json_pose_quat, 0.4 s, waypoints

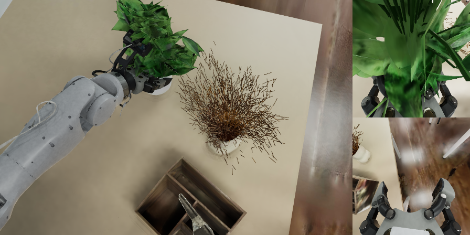R 462 -244 193, 81 13 -58, 14 -99 -3, 121. L 632 382 104, 86 -1 -52, -1 -100 0, 101. Camera 236 7 905, 36 27 -90, 60 -80 0
{"right": {"position": [0.462, -0.244, 0.193], "rotation": [0.043, -0.886, -0.056, -0.459], "gripper": 0.121}, "left": {"position": [0.632, 0.382, 0.104], "rotation": [0.003, 0.871, -0.002, 0.492], "gripper": 0.101}}

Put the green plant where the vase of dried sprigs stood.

{"left": {"position": [0.632, 0.395, 0.137], "rotation": [0.000, 0.863, 0.000, 0.504], "gripper": 0.060}}
